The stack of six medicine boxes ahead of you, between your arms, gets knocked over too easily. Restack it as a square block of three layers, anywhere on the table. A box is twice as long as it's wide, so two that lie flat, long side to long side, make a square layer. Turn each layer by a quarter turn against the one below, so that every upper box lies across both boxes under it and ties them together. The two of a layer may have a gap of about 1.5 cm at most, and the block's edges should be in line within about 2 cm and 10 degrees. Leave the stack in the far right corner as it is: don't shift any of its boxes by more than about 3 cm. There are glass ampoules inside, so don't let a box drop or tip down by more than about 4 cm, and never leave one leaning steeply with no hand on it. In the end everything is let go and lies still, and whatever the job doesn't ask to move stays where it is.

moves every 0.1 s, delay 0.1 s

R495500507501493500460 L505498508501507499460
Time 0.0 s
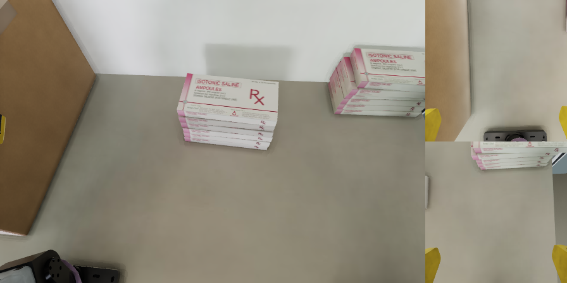C562 R591568299501589545600504491094 L413565290503588547600501491094

R489500514502487500460 L510496516502514499460
R483503521502480501460 L516496526502521498460
R478505526502475501460 L520495534503526498460
R475505527502472502460 L523497537503529497460
R473503527503470502472 L524498536503530497474
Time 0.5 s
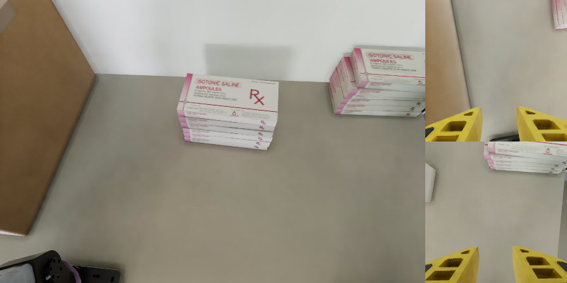C562 R588571303493590542600505507020 L417565297513589544596499473018

R472502526504470502488 L526498533504531497491
R471503525505470502500 L528497532505531496500
R469504523505470503500 L530500532505531495500
R469505522505470503500 L531502532505531494500
R468505522506470504500 L533504531505530494500
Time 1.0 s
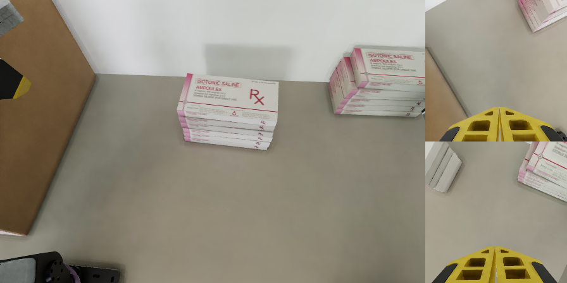C562 R578576312478590537592507540000 L425568312531588536581496442000

R467505521506470504500 L534504530506530493500
R466505520507470505500 L535505528506530493500
R466505519507470506500 L536506528507530492500
R465506517507470507500 L537508527507530491500
R464506516507471507500 L538510526507530490500
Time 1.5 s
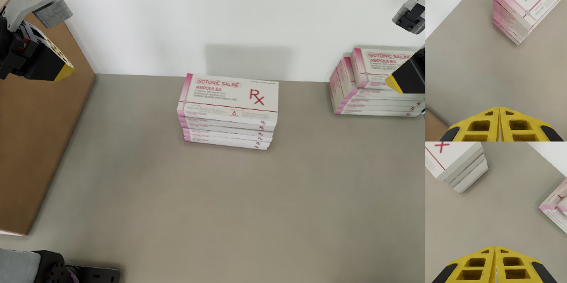C562 R568582319463588530573508568000 L436573324547585525556494417000

R463507514508471507500 L539511524507529489500
R462507513508471508500 L541512522507529489500
R472502509507478507500 L531506513505521491500
R473503509507479507500 L530508512506520490500
R472504508507478507500 L531511513506521490500
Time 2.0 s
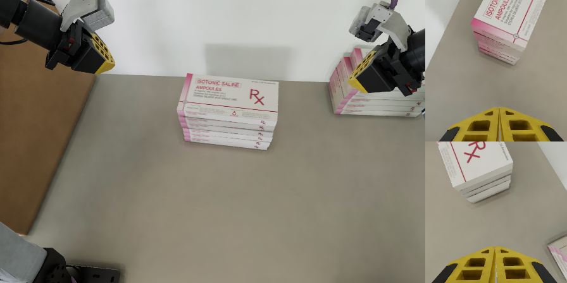C562 R557587324451584521548506587000 L449580334560579513527496404000

R476502506505482507500 L526508511504517491500
R474506508505482507500 L530513513504518491500
R474507508506482507500 L530516513504518490500
R476505507506484507500 L527511510504515491500
R477508507504487506500 L526515508503512492500
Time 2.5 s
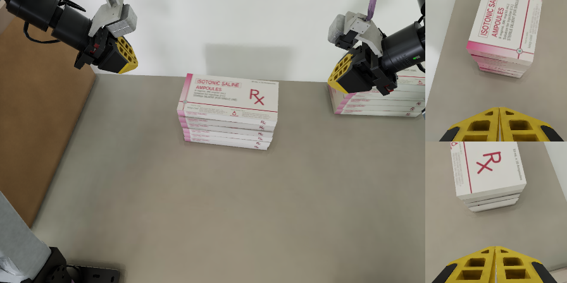C562 R550592327444581515529502596000 L457586341567574505507500400000

R480509506503491506500 L523515505502509493500
R481511505502492505500 L521515504502507494500
R482512503501494505500 L519519502500506495500
R485512500499495505500 L515517500498505495500
R487512497497496504500 L512515498497503496500
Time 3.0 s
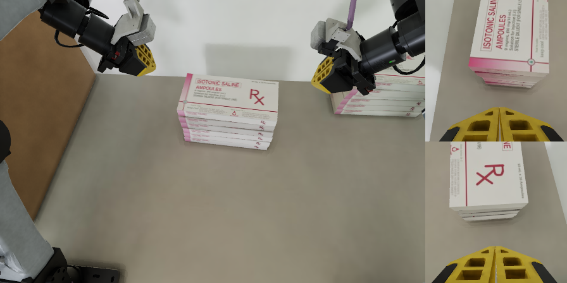C562 R544595330441579514520497598000 L464592344569572502497506400000

R489511496496497504500 L510512495496503496500
R489512494495497504500 L509512492494502497500
R490512492495498503500 L509510491494502497500
R490512492494498503500 L509511490494502497500
R490512492494498503500 L509512490493501497500
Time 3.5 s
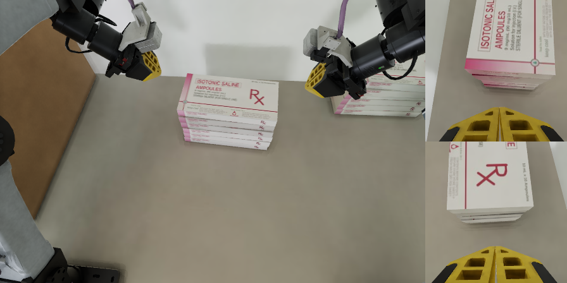C562 R543599330440579513518498598000 L466596344570572501496505400000

R492509493495499503500 L508509490494501497500
R493508493495499503500 L507504492495501497500
R494506494495499503500 L506501493495501497500
R494503495496499503500 L505500494495500497500
R494503495496499503500 L505500494495500497500
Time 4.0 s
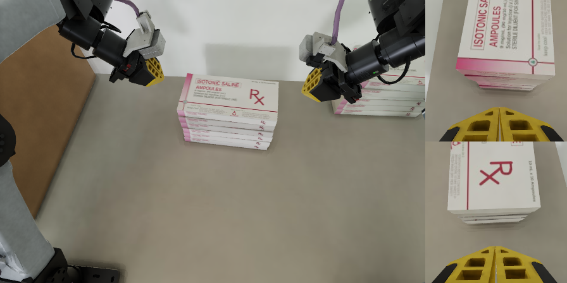C562 R542601330440579512518498598000 L467599343569572499495504400000

R494503495495499503500 L505500494496500497500
R494503494495499503500 L505500494495500497500
R494503494495499503500 L505500493495500497500
R494502494495499503500 L505500493495500497500
R494502494495499503500 L505500493495500497500
R494502494495499503500 L505500493495501497500
R494502494495499503500 L505500492495501497500
R494502494495499503500 L505500492495501497500
R495501495496500503500 L505500492495501497500
R496499496498500503500 L505500492495501497500
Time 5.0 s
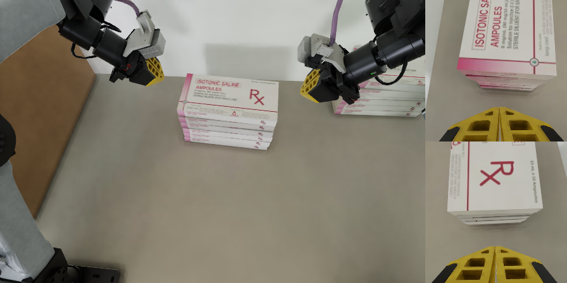C562 R541602329439579510517501599000 L467599343569572500495504400000

R498498497 L505500492495501497500
R499498497 L505500493495500497500
R499499497 L504501494496500498500
R499499498 L502502496497500499500
R500499498 L501502497497500500500
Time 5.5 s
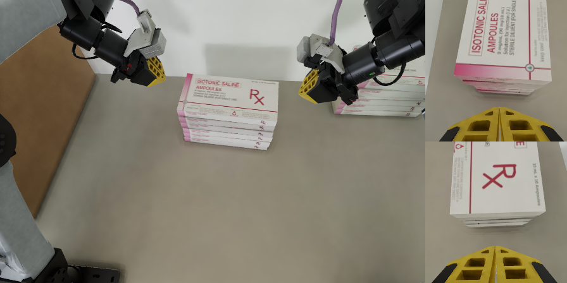C562 R540602329438578509517501599000 L468598342571570498494503400000

R500499498 L500502497
R500499498 L500502497
R500499498 L500502498
R500499498 L500502499
R500499498 L500502499
R500499498 L500502499
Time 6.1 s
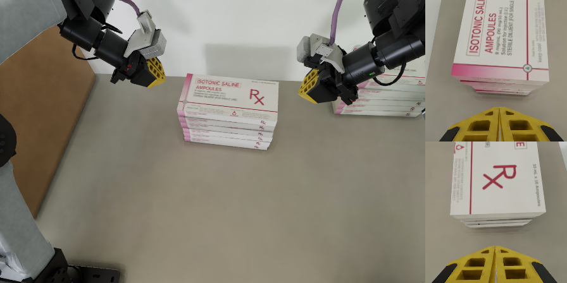C562 R540602329438578509517501599000 L468598342571570497494502400000

R500499498 L500502499
L500502499
L500502499
R500498499
R500498500
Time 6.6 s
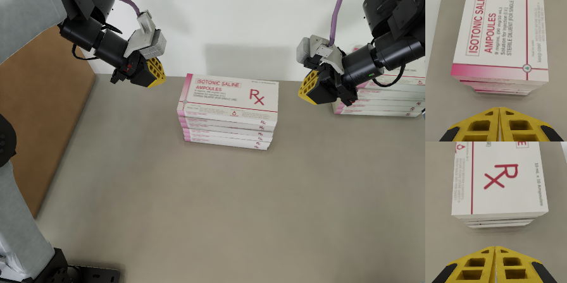C562 R540602328438578509517503598000 L468598341571570497494501400000

R500498500
R501497500
R500497500
R500497500
R500497500
R498500505 L503503504501499499500
R496504509502500500500 L505507508
R492511513 L508514511502499499500
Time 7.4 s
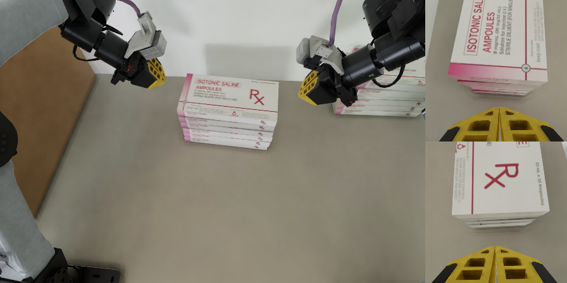C562 R540602328438578508517503598000 L468599341571570496495500400000

R490517516503500500500 L509520512
R491519515 L508518510503499500500
R493521512 L507516507503499500500
R495519509 L505514505503499500500
R495518507 L504512505
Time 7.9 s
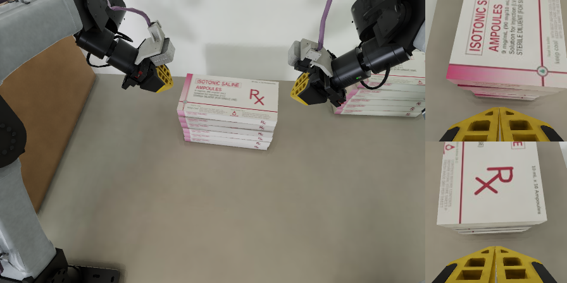C562 R537606331437577510517501598000 L471605343572570496495500400000

R495517506 L504510505
R496516506 L503508505
R496515504499500499500 L503507502502500500500
R496515503498499499500 L503507500501500501500
R496515501497499498500 L504508498500500501500
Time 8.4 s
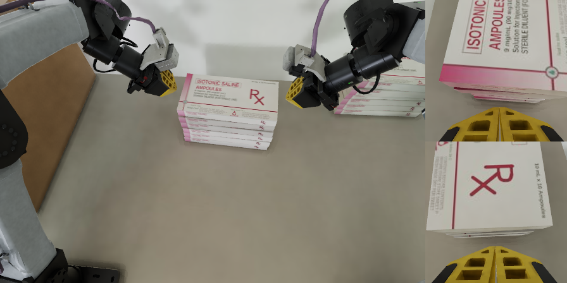C562 R536609332437577510517501598000 L472608343572570497495500400000

R497513501 L503507498
R498510501 L502505500
R499508502 L500502502
R500508502 L499501503
R500508502 L499501503
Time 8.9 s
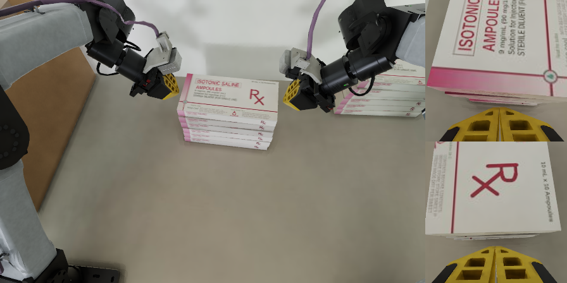C562 R534611331437577508516503599000 L473610342572570495495498400000

R500508502 L499501503
R500508502 L499501503
R500508502 L499501503
R501508502 L499501503
R501505502 L499501502
R502502502 L499502501
R502501502
R502501502
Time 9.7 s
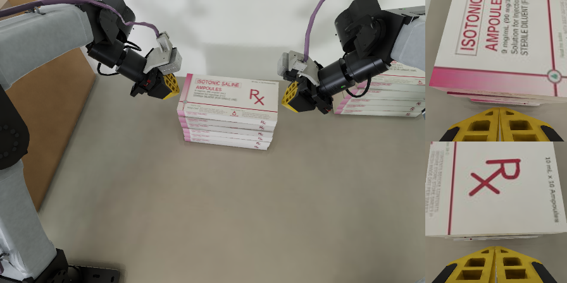C562 R534613331437578507516504599000 L474610343572569496495500400000

R502501502
R502501502
R502501502
R501501502
hold
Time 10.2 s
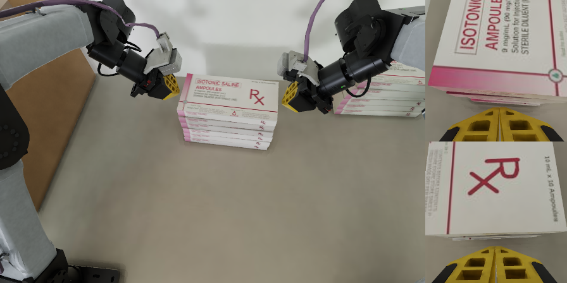C562 R534613331438578507516504599000 L474610343572570496495500400000

hold
hold
L500498500
R495500499501499500500 L504498498500501500500
R490499496501497500500 L508498496500502500500
R486499495501496501500 L512497494500503499500
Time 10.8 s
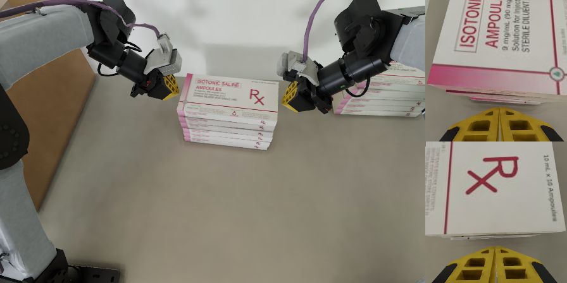C562 R534613332438578508516503599000 L474611343571570496495500400000

R485499494500496501500 L513497493500504499500
R485492498503498505500 L515491493500504496500
R481484501505498508500 L518486493500504492500
R479479501506498511500 L521482491500505490500
R476473501508498513500 L524478489499505488500
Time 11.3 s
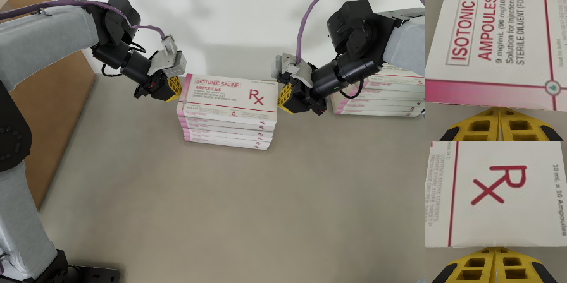C562 R532614331438578507515503599000 L476611342571570495493500400000

R478464498507498512500 L522466488499504488500
R481456496506497512500 L520455487499504488500
R481447494507495511500 L522445486500504488500
R482439491508493511500 L524437485503503488500
R483444483508491510500 L526444478505501488500
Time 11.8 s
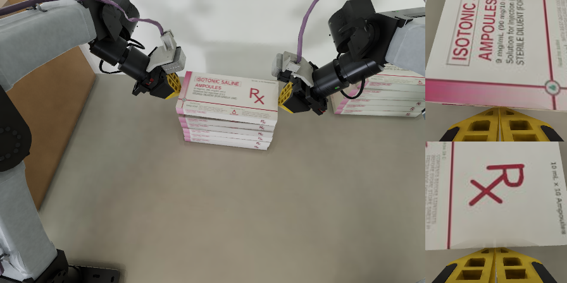C562 R531612331438578508517504598000 L476607341571570495494499400000

R485454474507489510500 L527456471506499489500
R487465466506487509500 L527469459505498490500
R488473461505485509500 L527478456505497491500
R488477459504485508500 L527481455505496492500
R487477459504485509500 L526480458506495492500
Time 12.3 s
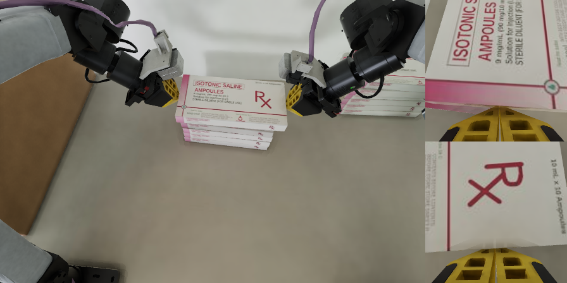C562 R533606322439579503511504599000 L477600327571571501502500400000

R486476469505488509500 L525478474507497491500
R485477468505488509500 L524478476507496490500
R485478465505487509500 L524479475507495490500
R484479469504488510500 L523480480507497490500
R483478466504488509500 L524476477508497491500
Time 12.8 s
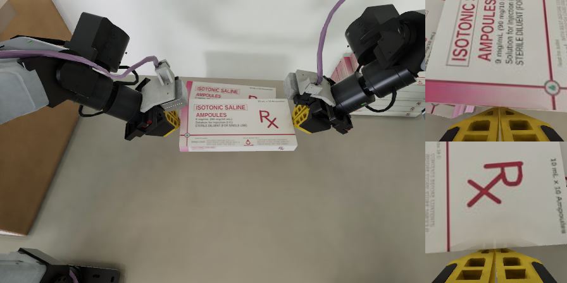C562 R535606311440580497501504600000 L478601311568573508512500401000

R483480464503487509500 L524475478509495490500
R482481467502489509500 L523477483508496490500
R483481465502488509500 L525474481509495489500
R484482463502488509500 L527472481510493488500
R484487460504487509500 L530475474510491487500
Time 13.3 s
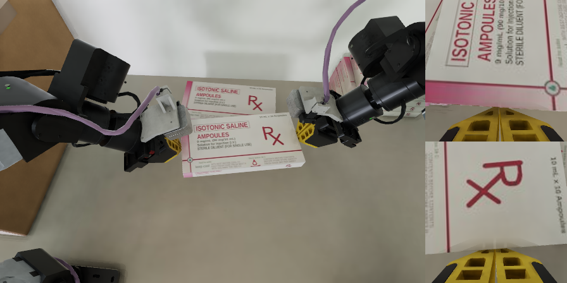C562 R536607303442582493494504600000 L480601298565575514520501402000

R483491461505487509500 L531474473511490485500
R485498465505487508500 L531479479510488484500
R487505470505488508500 L530485485509487484500
R486502477504490508500 L529482497509488484500
R487504477504491508500 L530482498508487483500
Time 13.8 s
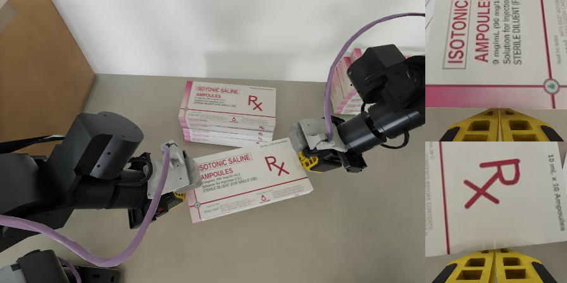C562 R538612292446583488483503599000 L482607279560577519529501404000

R488505476505491507500 L531482495508486482500
R489503476504492507500 L531479497508488481500
R488504475503492507500 L533478495507487480500
R489505476503492507500 L535478493506486478500
R489504476502492507500 L535477494506487478500
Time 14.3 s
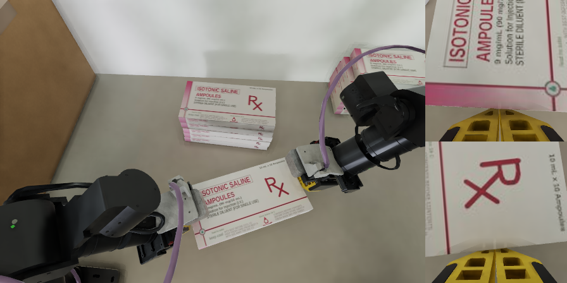C562 R538621284448585487477501597000 L484615267556579525539501408000

R488504475501492507500 L536479492505487478500
R488505477502492507500 L537481492504486479500
R489506476502492507500 L538484490504486480500
R489508474501492507500 L540487487503487480500
R488509475501493508500 L542487486502488479500
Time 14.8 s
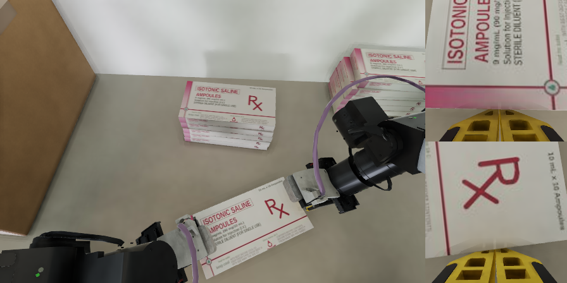C562 R539628277451586484471502596000 L485623256554580526543501410000

R488508477501493508500 L542485487502489478500
R488514479499494508500 L542488491502491477500
R487519482498495508500 L542492495503493477500
R487519483496496509500 L540492501504494478500
R487517483494497509500 L540489506504494478500
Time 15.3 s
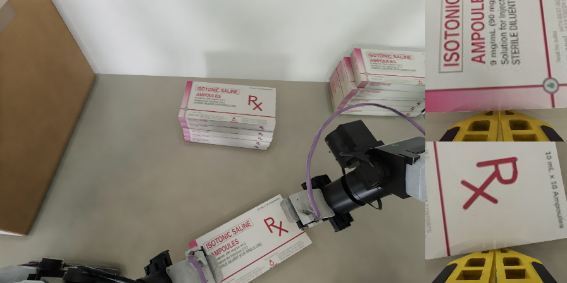C562 R539639270453586481466503594000 L487635246551582526544501410000

R491510488496498506500 L530489508504495483500
R495505491498498504500 L522491508504496488500
R495500492498498504500 L521487508504496488500
R500500494498499502500 L513490506504497492500
R504500496499499500500 L507493506503497495500
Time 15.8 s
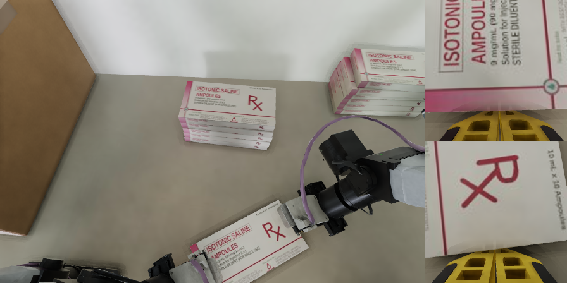C562 R539643270453586480466503594000 L487639246551582526544501410000

R507500497499499499500 L502495505503497497500
R508500498 L500497506503497498500
R509498499 L496496505503497499500
R510495500 L493495504503498500500
R510493501 L492494503503498500500
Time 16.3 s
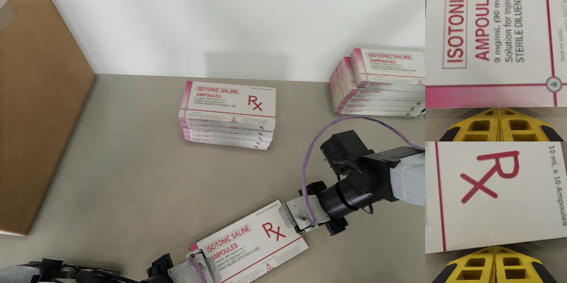C562 R540643270453586480465503594000 L486639246550582526545501411000

R509492501 L491495503504498501500
R507493501500499499500 L493498501503499501500
R505494501 L495498499502499500500
R504495502500500500500 L497498498501500499500
R504495501 L499497500
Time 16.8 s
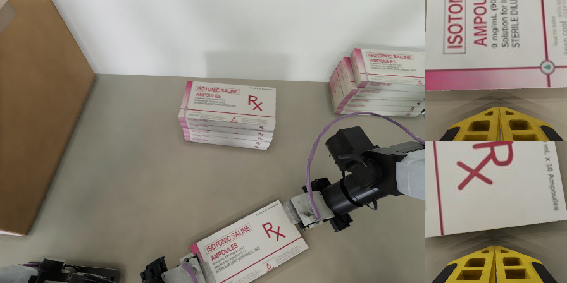C562 R542642272454587481466502594000 L483638244550583525544501410000

R503495500 L500497502
R502496499 L500498503
R502496499 L500498503
R502496499 L501498503
R502496499 L501497503
R502496499 L501497503
R502496499 L501498503
R502496498 L501498503
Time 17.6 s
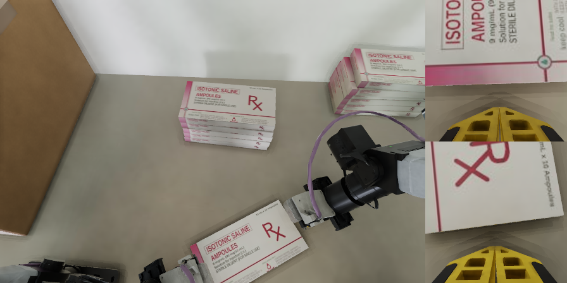C562 R543642273454587482466502594000 L483638244550583525544500410000

R501497498 L501498503
R501497498 L502497503
R500498499 L502497503
R500498500 L502497503
R500498500 L502497503
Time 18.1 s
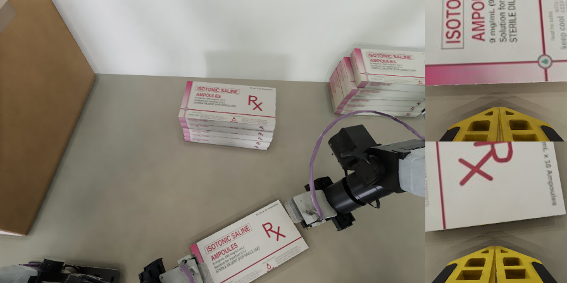C562 R543642272454587481466503594000 L483638244550583525544501410000

R500498500 L502497503
R500498500 L502497503
R500498500 L502497503
R500498500 L502498502
R500498500 L501498501
R500498500 L501499501
R500498501 L501499500
